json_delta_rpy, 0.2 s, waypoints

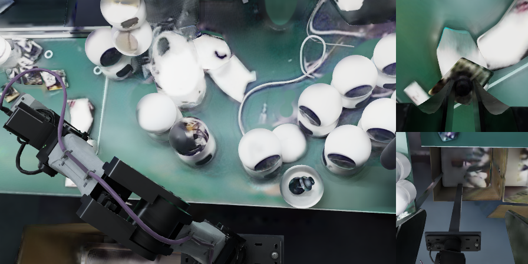R 279 -391 311, 49 -1 -87, -2 -100 0, 87. L 218 696 58, 32 47 -82, 81 -59 -2, 19. Camera -2 215 1060, 23 19 -95, 4 -98 -18

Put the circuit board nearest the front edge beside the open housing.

{"right": {"position": {"x": -0.2, "y": 0.1, "z": 0.1}}, "left": {"position": {"x": 2.0, "y": -25.4, "z": 28.8}, "rotation": {"roll": 6.5, "pitch": -5.7, "yaw": -2.5}, "grip": 0.00}}
